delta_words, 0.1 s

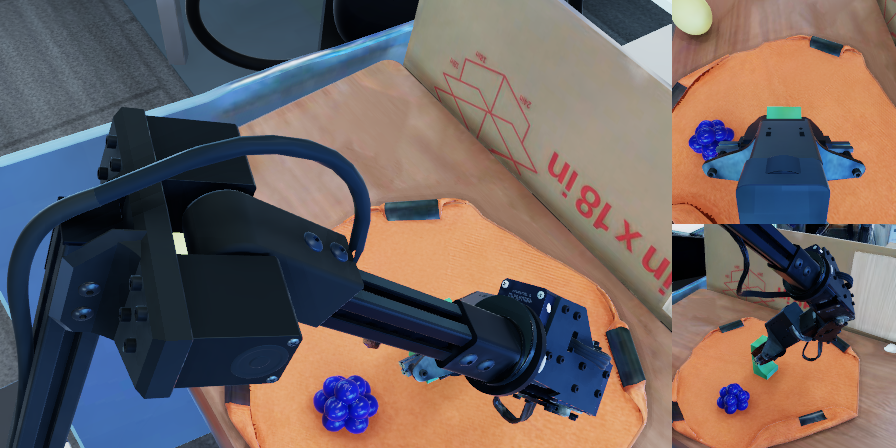R 78 532 329, -33 71 62, 88 0 47, 30. Camera 580, 0 78 63, 100 0 0

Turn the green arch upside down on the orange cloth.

R up 6 away 3 tipnear 2 tipright 1 close 12
